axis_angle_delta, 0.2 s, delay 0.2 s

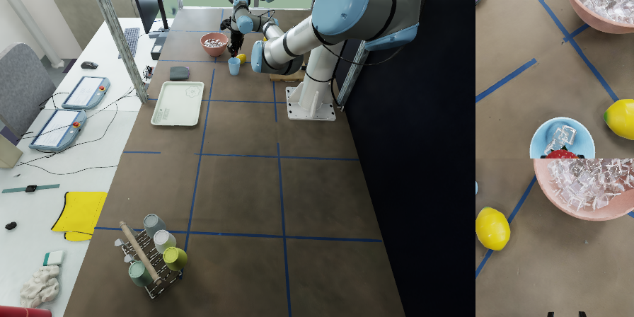R 394 -559 193, 0 0 -100, 51 -86 0, 27. L 449 -275 138, 13 -9 -99, -59 -81 0, 30. Camera 380 1114 1011, 2 -57 -82, -100 -3 -1

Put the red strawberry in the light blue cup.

right position: 0.0 0.0 0.0; gripper: 2.6
left position: 0.0 -0.3 -3.0; rotation: -0.92 -0.31 -0.23 0.1; gripper: 0.0
